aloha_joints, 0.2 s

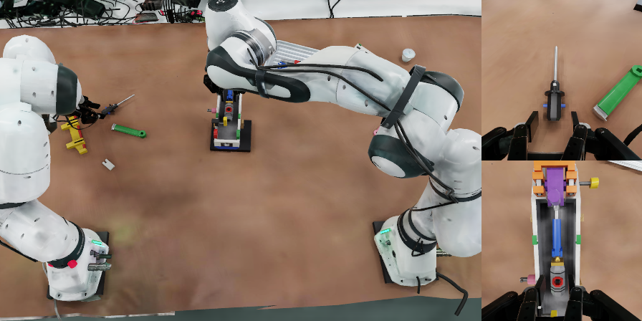R joints 78 26 -30 -85 14 107 51, 389 25 288, -2 -1 -100, -8 -100 1, 35. L joints -35 34 47 -133 -93 121 145, 523 520 34, 30 -57 -77, -88 -48 1, 49. Camera -271 20 1221, 43 -2 -90, -4 -100 0
[-0.618, 0.593, 0.812, -2.321, -1.626, 2.114, 2.526, 0.56, 1.353, 0.462, -0.519, -1.483, 0.246, 1.863, 0.897, 0.40]

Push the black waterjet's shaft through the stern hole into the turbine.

[-0.627, 0.621, 0.792, -2.310, -1.666, 2.141, 2.535, 0.56, 1.353, 0.462, -0.519, -1.483, 0.246, 1.863, 0.897, 0.40]
